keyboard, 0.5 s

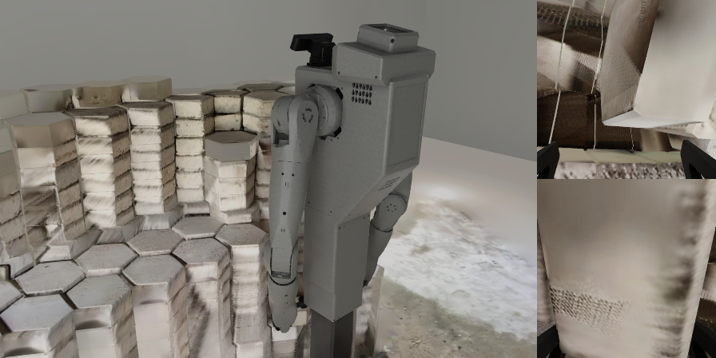R 201 1206 1852, -92 34 20, -33 -94 8, 80. L 56 1162 1694, 2 25 97, 28 93 -24, 88. Camera 1836, 0 34 94, 100 0 0

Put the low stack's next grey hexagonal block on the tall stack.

R> d1 r3 s1 k1 l1 x42
